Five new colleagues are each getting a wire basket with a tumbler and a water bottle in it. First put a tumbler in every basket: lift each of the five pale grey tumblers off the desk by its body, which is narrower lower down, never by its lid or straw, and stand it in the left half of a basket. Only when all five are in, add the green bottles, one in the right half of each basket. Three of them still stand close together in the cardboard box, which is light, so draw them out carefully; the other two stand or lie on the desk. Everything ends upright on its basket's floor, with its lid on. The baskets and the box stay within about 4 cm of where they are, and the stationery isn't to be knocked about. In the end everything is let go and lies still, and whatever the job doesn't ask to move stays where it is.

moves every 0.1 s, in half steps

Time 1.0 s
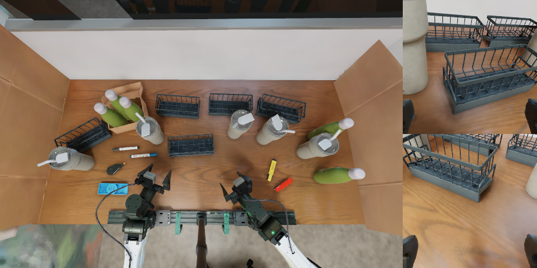C574 R530714256450542576583499555091 L455707268536526590593483467091

R509496516500502500500 L491500512501504502500
R516490530500504500500 L484498525502506504500
R525488541502504499500 L481504531501514506500
R523486542502498499500 L487510530499522507500
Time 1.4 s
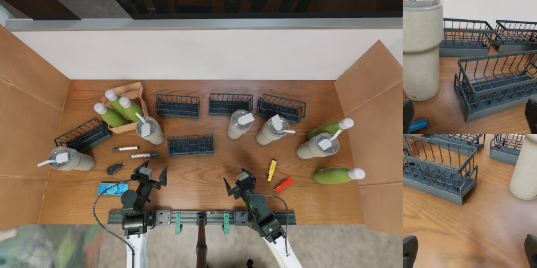C574 R536714263458542580588499547091 L449707274533526591594484470091

R523482542505494502500 L487512526501526506500
R524484539505490502500 L489510522506530506500
R525484537509486504500 L489504522508530507500
R528488535511486503500 L491502521509530504500
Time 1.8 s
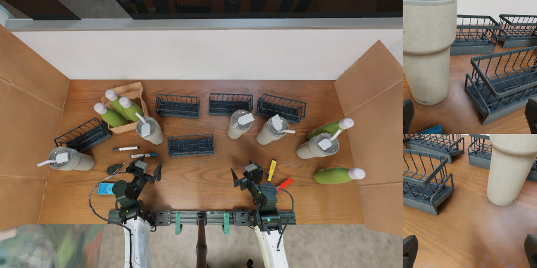C574 R545712272463540584591499541091 L444711279539527588592486464091

R530492529511486503500 L486494524512530505500
R532498526509486504500 L478486530515528506500
R541502525510488506500 L471480539520530507500
R551504527510488506500 L467480543523530508500
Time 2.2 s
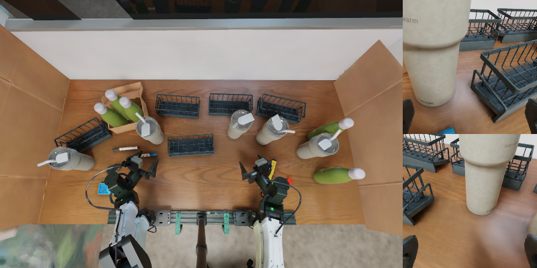C574 R555712279464534587592498539091 L438715284547527584588484455091

R557506526511488508500 L463484545524530507500
R559502525514488508500 L461488546526530506500
R561492528517488507500 L461494546526528506500
R566486533519488506500 L462496543526528506500
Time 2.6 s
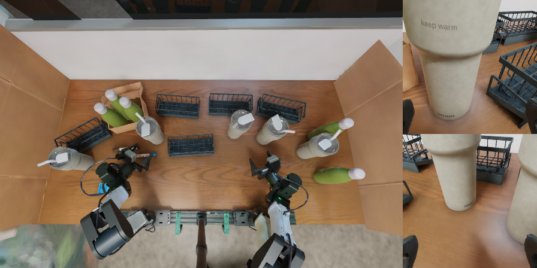C574 R568717283464531588593503537091 L431717292556521580583488445091

R577476540523490505500 L469496540525526504500
R584480541523490505500 L474496537525524504500
R581486540522492506500 L487496530521522505500
R576490538521492505500 L494496526517520502500
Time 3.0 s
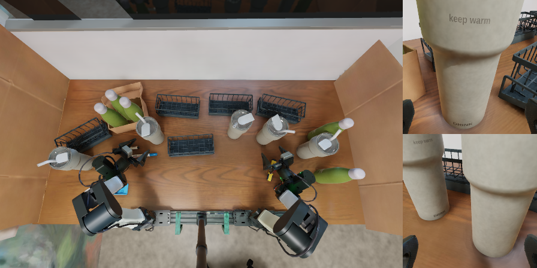C574 R584717290464520591593500537091 L427720297563516576578493437091

R556494536515492508500 L498490517515514503500
R542498532512492509500 L499488510513510502500
R524496528509492509500 L501488506508508502500
R515498524505494509500 L500490504505508502500
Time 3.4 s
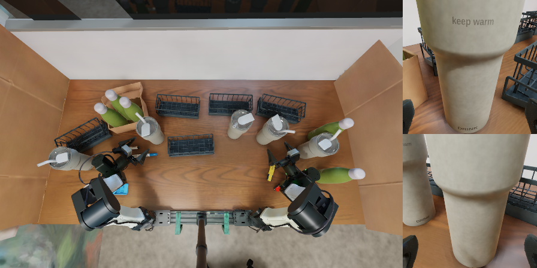C574 R590718294462513591592499539091 L427720298565514575576495435091

R509494516503496505500 L498490505505506502500
R506492511 L498484508509506504500
R505490509 L498484508511506503500
R505490509 L498484508509506504500
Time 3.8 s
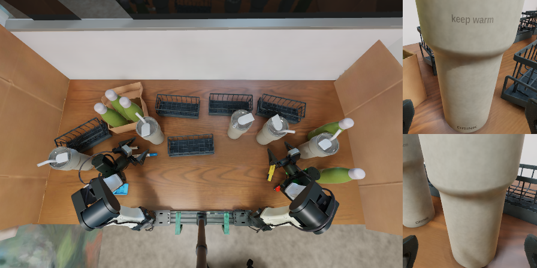C574 R590719295462513591592501538091 L427720298565514575576496435091

R505490509 L499488507507506501500
R507490508 L499488507505506502500
R507490508 L498488505507506501500
R507490508 L498488505505506502500
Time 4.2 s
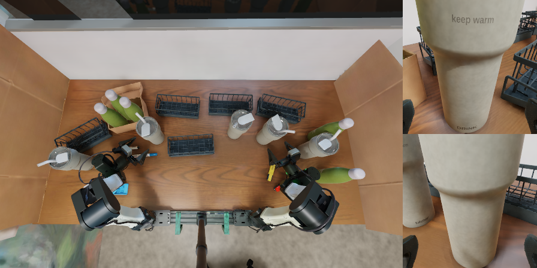C574 R590719295462513591592501539091 L427720298565514575576496435091

R505490509 L498488505507506501500
R505490509 L499486507508504502500
R504494507 L499486507508504502500
R503494505 L500492504
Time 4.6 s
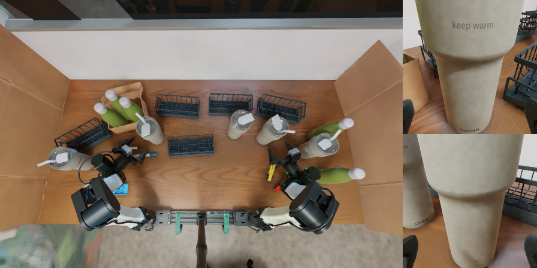C574 R591718295461513591592501539091 L427719299565513575576498434091

R503494505 L499494503
R503494505 L499494503
R503494505 L502494504
R503494505 L502494504
R505494504 L501494502
R505494504 L499494503
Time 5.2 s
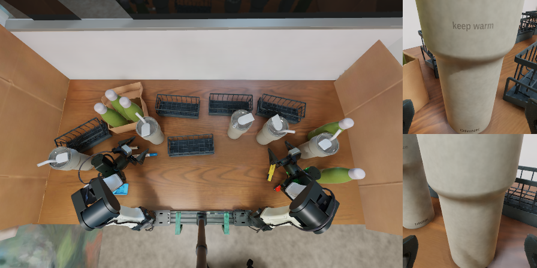C574 R591718295461512591592501539091 L427719299565513575576498435091

R503496505 L501494502
R502496504 L501494502
R502496504 L501494502
R502496504 L501494502
R502496504 L502494504
R504496503 L502494504
R504496503 L501494502
R502496504 L499494503
R502498504 L499494503
R502498504 L499494503
R495504516503500501500 L506498511
R489508531506498499500 L511502517504504498500
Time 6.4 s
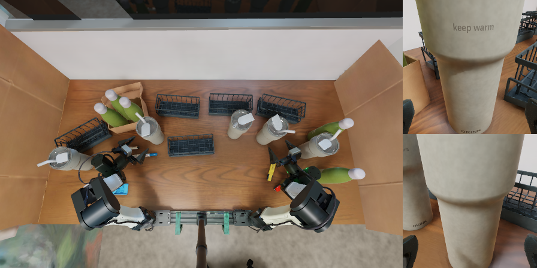C574 R590717297460510591591497541091 L427719299565512575575501434091

R480514547505500504500 L521508525503504496500
R481516558501502506500 L527514533498502492500
R492512543498506508500 L519514526495500491500
R499508539498508505500 L518512529492498490500
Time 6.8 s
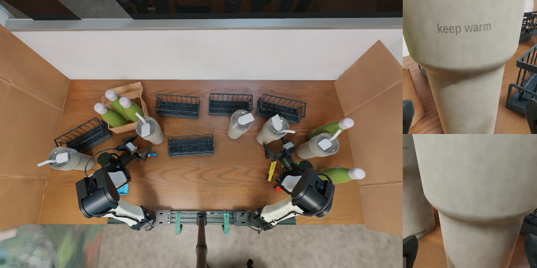C574 R586719303456507590590497544091 L431720303567510573574502432091

R500504537500510504500 L518508533496496493500
R498504538499508503500 L520506537499498494500
R500504530497508504500 L515506535496496493500
R504502525499508503500 L509502534496496493500
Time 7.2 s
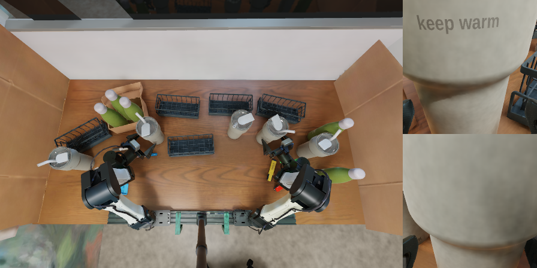C574 R584719308457506590590498543091 L435721306568508573573500432091

R503504521499506503500 L507500530
R502504517499506503500 L506500528
R503502514 L504500523
R504502511 L505498522
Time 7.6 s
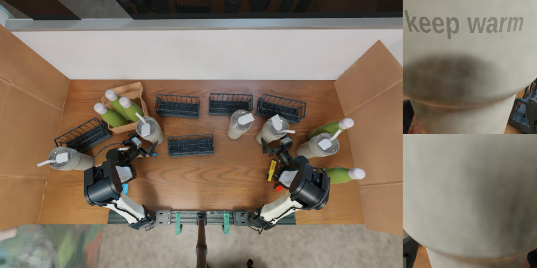C574 R584720309457506590590499543091 L437722309567508573574498432091

R505502509 L506496524
R505502509 L506496524504498500500
R505500509 L503496521
R505500509 L500500516
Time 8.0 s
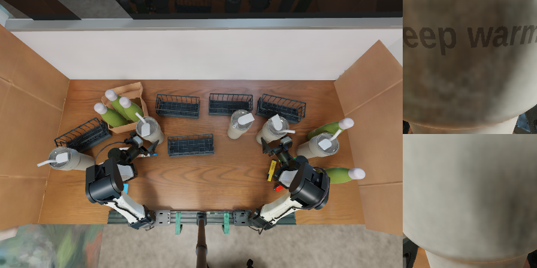C574 R584720310458506590591499542091 L438722310567507574574499433091

R505500509 L498498513
R504500507 L498496513
R504502507 L498496513
R505502504 L498496513
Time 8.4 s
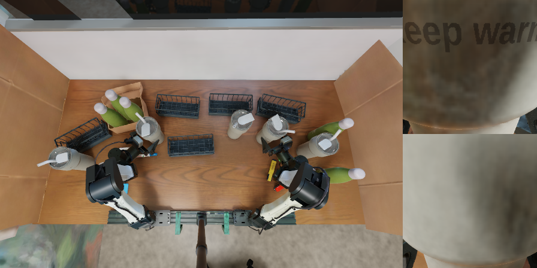C574 R584720310458506591591499542091 L438722310567507574574498433091

R505502504 L498496513
R505500504 L498496513
R505500504 L499498507
R503500505
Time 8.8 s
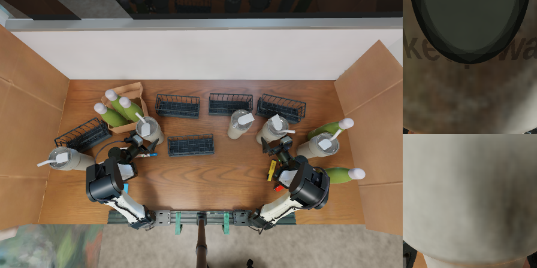C574 R584720310458506591591499542091 L438721312567507574574499433091

R503500505
R505500504
R505500504
R504500503
R502502504
R502502504
R504502503
R504502503
R502502504
R502502504
R502502504
R504502503
R502502504
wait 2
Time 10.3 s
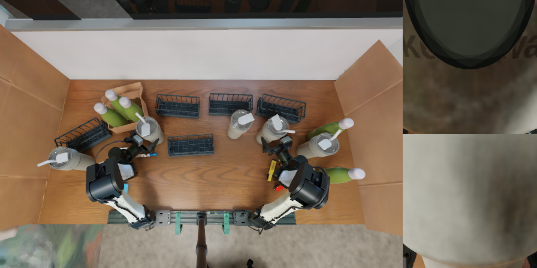C574 R584720310459506591591499541091 L438721312567507574574499433091

R504500503500502500460 L500500500500500500460
R504500503500502500460 L500500500500500500460
R501500502500502500460 L498500501500500500460
R500500500500500500460 L498500501500500500460
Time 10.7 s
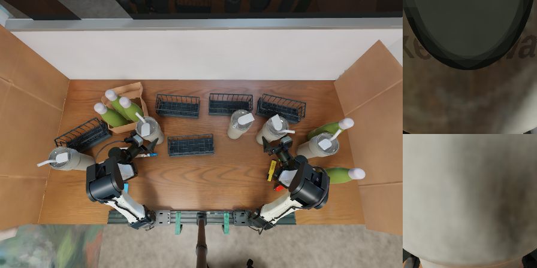C574 R585720311459506591591499541081 L438721312567507574574499433081

R500500500500500500460 L498500501500500500460
R503474505506500494490 L497474506506500503490
R506446511511500492490 L495446512512500505490
R507420512515500490490 L493420513515500508490
R507396512519500485490 L495394512521500509490
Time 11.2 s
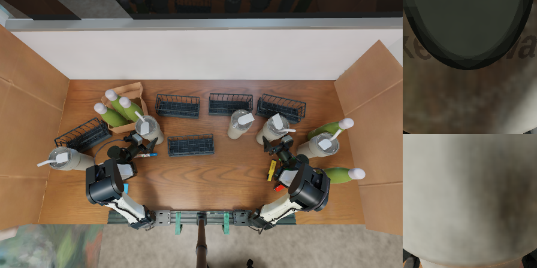C574 R585719311460508591592502540081 L437720312566508574575496434081

R507378517524504485490 L502374517526496511490
R507372521525508484490 L507366521526492511490
R510376543521516489490 L520370537522486506490
R514382559518522490490 L528370551520480503490
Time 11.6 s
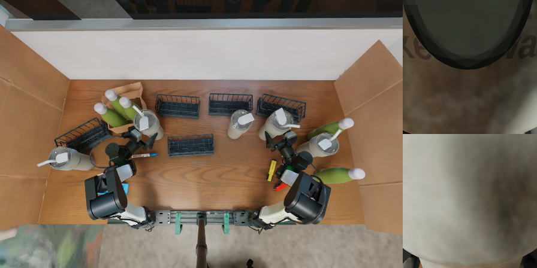C574 R585708315463506593593499537081 L440708316564507577577499436081

R517376564519530492490 L523370563518474504490
R520366557519536492490 L512370564517468502490
R518352538519542492490 L493362549520464503490
R516338521520544491490 L481356536523464504490
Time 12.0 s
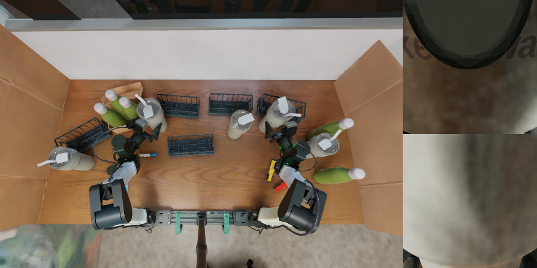C574 R584701322478512597597502522081 L445700324553511584584496447081

R516324512524544489490 L477348521523466504490
R517316511526544490490 L480340513523470505490
R520328521525540491490 L493344520523474505490
R524342528525538491490 L505348529523476505490
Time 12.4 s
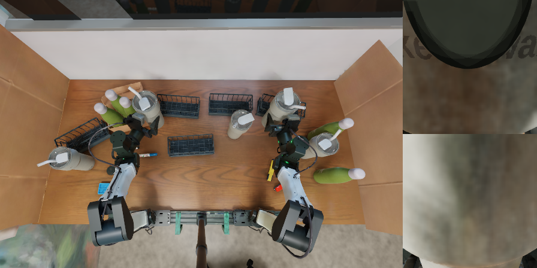C574 R584688326495514599600501505081 L443690327541515590591495459081

R530368547521536493490 L517366552523478504490
R533384560520536496490 L523380567521478505490
R536408583517536498490 L522404586520478503490
R540440594511536499490 L521438600513476502490
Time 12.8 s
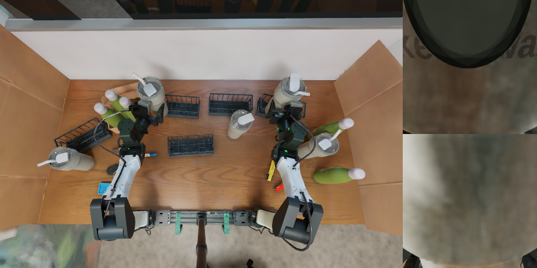C574 R586681337510514599599500490081 L450682339534514593594498466081

R539466588507536501490 L514470593507476501490
R537470576509534500490 L508478582508476502490
R531462553512530498490 L500468562512480500490
R526454540514524497490 L496458550514482501490
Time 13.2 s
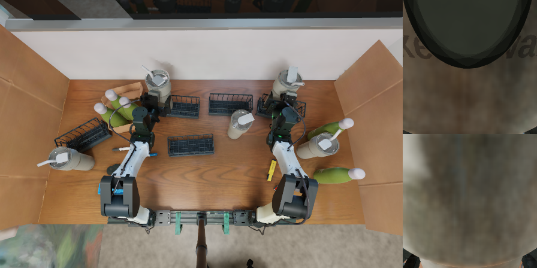C574 R590690349523521595597499476081 L453692351525522594597497475081

R521454525514518497490 L493456533513488500490
R518458520512512498490 L494460526512492500490
R513462516511508499490 L495464521512496500490
R510464518511504499490 L497468520512498500490
